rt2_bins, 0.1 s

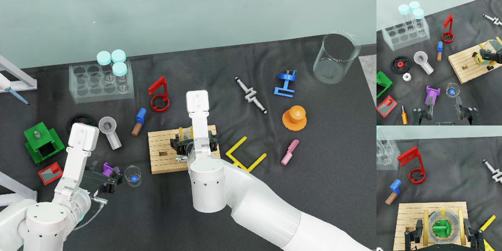R 532 8 103, 71 1 -71, 1 -100 0, 69. L 446 207 171, 66 -26 -70, -37 -93 0, 37. Camera 86 69 1083, 44 -5 -90, -11 -99 0

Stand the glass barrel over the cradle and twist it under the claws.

0 128 129 128 129 128 128 0 128 127 128 128 128 128 114
